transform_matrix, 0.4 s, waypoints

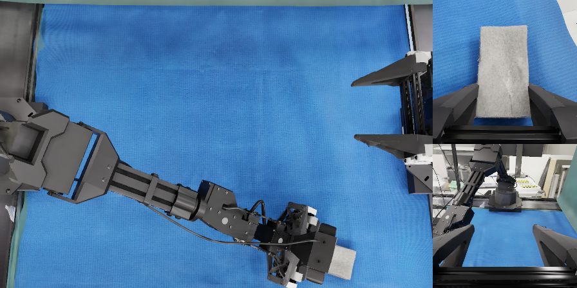R -2 -184 303, -2 100 -1, 100 2 4, 69. L -209 -178 22, -23 -70 -68, -95 31 0, 46. Camera -164 16 811, 21 0 -98, 1 -100 0
right matrix: -0.044 0.999 -0.019 -0.002 0.005 0.019 1.000 -0.184 0.999 0.044 -0.006 0.303; gripper: 0.069
left matrix: -0.206 -0.952 -0.228 -0.209 -0.646 0.307 -0.699 -0.178 0.735 0.003 -0.678 0.022; gripper: 0.046

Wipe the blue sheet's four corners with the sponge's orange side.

right matrix: -0.044 0.999 -0.019 -0.002 0.005 0.019 1.000 -0.184 0.999 0.044 -0.005 0.303
left matrix: -0.193 -0.954 -0.227 -0.218 -0.628 0.298 -0.719 -0.226 0.754 0.004 -0.657 0.012; gripper: 0.035
